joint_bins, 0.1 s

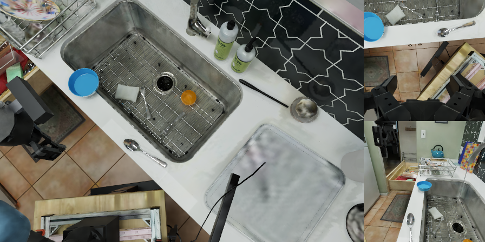R joints -208 -114 118 -95 -90 24, 348 -38 543, 2 -2 -100, -79 -61 0, 85. Camera 243 -350 1055, 22 -2 -98, -8 -100 0

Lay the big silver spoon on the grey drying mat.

117 136 136 113 129 145 255
